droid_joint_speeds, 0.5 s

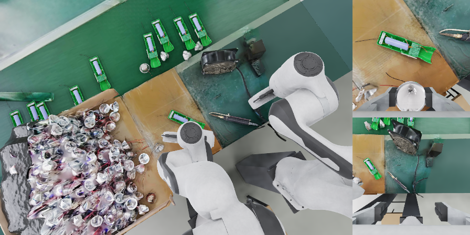R joints -1 -38 -1 -159 0 120 45, 325 -205 296, -3 0 -100, -1 -100 0, 78. L joints 6 3 -19 -163 6 166 63, 345 113 86, -1 1 -100, -59 -81 0, 40. Camera 295 186 1248, 13 -7 -99, -51 -86 -1

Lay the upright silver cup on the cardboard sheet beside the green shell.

[0.00, 0.00, 0.00, 0.00, 0.00, 0.00, 0.00, 0.00, -0.15, 0.18, 0.15, -0.02, 0.52, 0.20, -0.23, 0.55]
